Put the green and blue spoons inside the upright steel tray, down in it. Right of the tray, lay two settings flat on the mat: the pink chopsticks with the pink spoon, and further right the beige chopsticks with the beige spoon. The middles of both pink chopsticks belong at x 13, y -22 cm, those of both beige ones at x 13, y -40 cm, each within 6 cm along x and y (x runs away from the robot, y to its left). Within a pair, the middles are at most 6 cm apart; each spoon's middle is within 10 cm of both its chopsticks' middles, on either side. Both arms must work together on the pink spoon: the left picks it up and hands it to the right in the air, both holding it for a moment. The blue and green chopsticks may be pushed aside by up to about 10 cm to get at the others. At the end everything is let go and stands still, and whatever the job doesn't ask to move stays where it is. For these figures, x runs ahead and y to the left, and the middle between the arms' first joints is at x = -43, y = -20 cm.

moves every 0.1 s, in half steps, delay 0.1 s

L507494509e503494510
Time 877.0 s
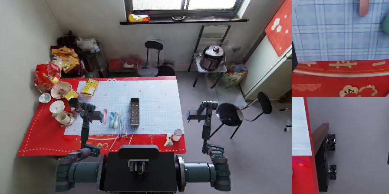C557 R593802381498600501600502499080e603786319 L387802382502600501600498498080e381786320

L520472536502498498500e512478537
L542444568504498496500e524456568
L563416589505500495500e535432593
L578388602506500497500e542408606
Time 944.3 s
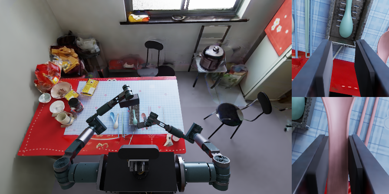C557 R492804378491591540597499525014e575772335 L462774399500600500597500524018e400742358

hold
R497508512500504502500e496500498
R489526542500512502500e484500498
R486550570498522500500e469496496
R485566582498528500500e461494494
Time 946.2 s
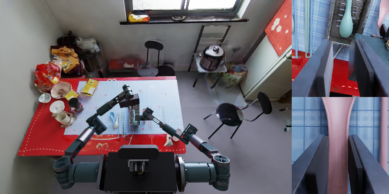C557 R488825400499591540600501501014e565771333 L462774399500600500597500524017e400742358

R500502500500500500509e505492509
hold
hold
hold
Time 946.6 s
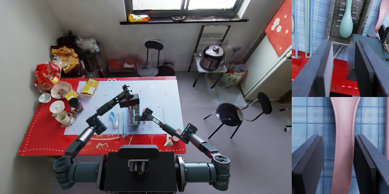C557 R487826400499591540600501501024e565770334 L462774399500600500597500524017e400742358

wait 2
R500474500
R500450500
R514442498
R532444494
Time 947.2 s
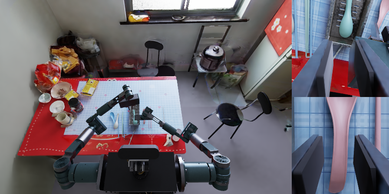C557 R488820399499591541600500501024e566769336 L462774399500600500597500524017e400742358

R547446492
R553446490e553492520
R561446489e557490520
R567446490
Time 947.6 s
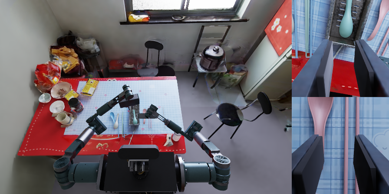C557 R498808397499591540600501501024e574768339 L462774399500600500597500524017e400742358

R538470496
R510492503
hold
hold
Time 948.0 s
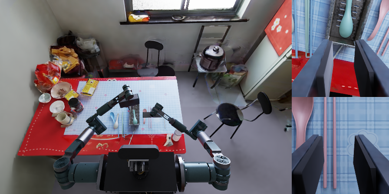C557 R506803397500591541600500500024e581768340 L462774399500600500597500524017e400742358

hold
R504498500e500502498
R518496502496500500500e504508496
R537496506492502499500e509514489
R555494508488502499500e512520484
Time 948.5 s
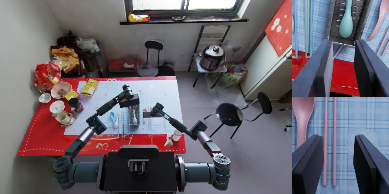C557 R507802396499592539600500501024e581769339 L462774399500600500597500524017e400742358

R575494507484502502500e520526480
R595496507482502502500e525530475
R613498505482502500500e529532472
R627502499482502500500e533532468
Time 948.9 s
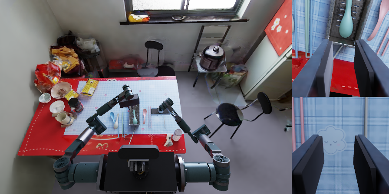C557 R525800398500596528600500501024e585774335 L462774399500600500597500524017e400742358

R638504492482502502500e534532466
R645506483482502502500e536532464
R648508475482502502500e536528466
R645506465484504502500e536526466
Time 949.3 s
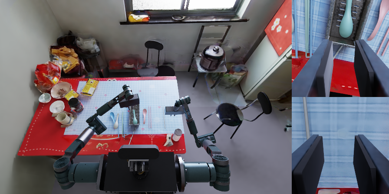C557 R554801396500599515600500501024e592780328 L462774399500600500597500524017e400742358

R636506458486504502500e536522466
R622504458488502501500e535518470
R606502458490502501500e529516472
R586500460492502501500e524512477
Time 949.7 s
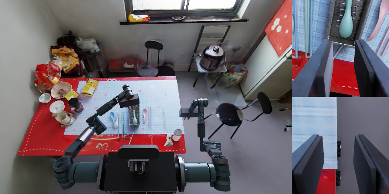C557 R581802387499600504600501500024e599785322 L462774399500600500597500524017e400742358

R563500469e518508482
R536500482498500500500e511504489
R513500492e506500497
hold
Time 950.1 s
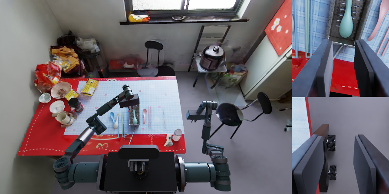C557 R593802382498600501600502500024e602786318 L462774399500600500597500524017e400742358

hold
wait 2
L497514494500504502500e498512496
L491550475500512504500e492544483
L487592443501524506500e484584464
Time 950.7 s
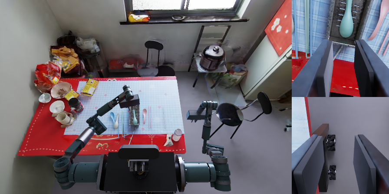C557 R593802381498600501600502500024e602786318 L462777397499600500598501522017e400745356

L485622409501536508500e477614442
L486632381501542506500e473628421
L490626358498544502500e471628405
L492608346494542497500e472616395
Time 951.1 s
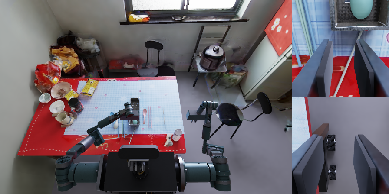C557 R593802381498600501600502500024e602786318 L460800378495600503600505495017e395767344

L495582354493536493500e474596396
L496554380493528493500e480570412
L497530422496516496500e490540445
L500512468498506498500e495516476
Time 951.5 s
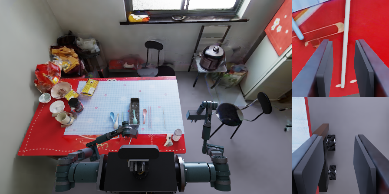C557 R593802381498600501600502500024e602786318 L459815351499600500596500472017e390785326

L501502494
hold
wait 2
L502514502e506512481
L504548502e519536439
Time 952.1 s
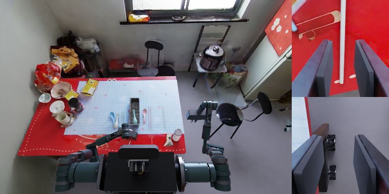C557 R593802381498600501600502500024e602786318 L458817349500600500595500470017e390787321

L499574494e525550406
L494564487e521540417
L497530488e510518461
L501508494
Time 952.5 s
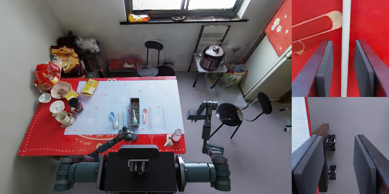C557 R593802381498600501600502500024e602786318 L458828348500600499595500470017e394794308

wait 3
L500502500
L500504500
L500504500
L500504500e514506482
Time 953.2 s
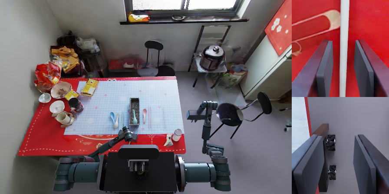C557 R593802381498600501600502500024e602786318 L458829348500600499595500470017e395794307

L500506500e516508478
L502506498
L500504500
L500504500
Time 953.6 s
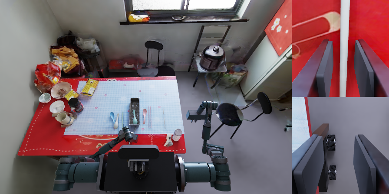C557 R593802381498600501600502500024e602786318 L458829348500600500595500470017e396795305

L500506500
L500506500e512506482
L500500500
L500500500
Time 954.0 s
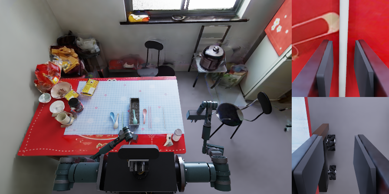C557 R593802381498600501600502500024e602786318 L458830348500600500595500470017e397796303

L498500502
L500496500
L500496498
hold
L500500500500500500489
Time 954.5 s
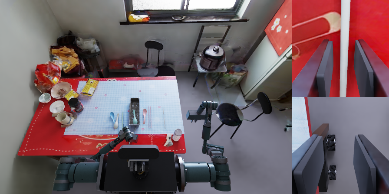C557 R593802381498600501600502500024e602786318 L458830348500600499595500470017e398796303

L500500500500500500489
hold
hold
hold
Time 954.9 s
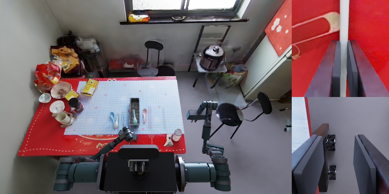C557 R593802381498600501600502500024e602786318 L458830348500600499595500470005e398796303

hold
L497498488
L491496477
L491496475
L496450486
L500404496
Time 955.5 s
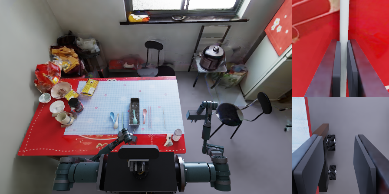C557 R593802381498600501600502500024e602786318 L456827344500600499595500470005e398796301

L526408519500492484500
L548432533499484470500
L529466521498490480500
L507490505
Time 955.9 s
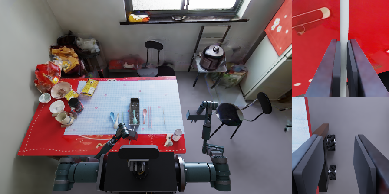C557 R593802381498600501600502500024e602786318 L462811348511599498596489476005e406794305

hold
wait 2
L508502503e502498504
L528504513500502498500e506494513
L553508524501506494500e507488527
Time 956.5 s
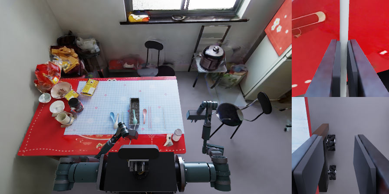C557 R593802381498600501600502500024e602786318 L463811349513599498596487476005e407794306

L576512533501508490500e509482539
L591518538501508488500e512476549
L604520542501508488500e515468557
L612522545498506486500e517462562
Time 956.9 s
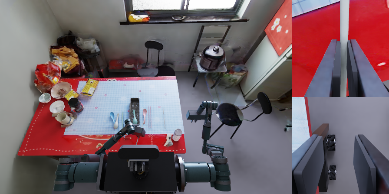C557 R593802381498600501600502500024e602786318 L481815355521598497593479471004e409789314

L614522547494504485500e520454566
L610524550492500483500e520450566
L603522554494494483500e520446564
L592520562492488485500e519442562
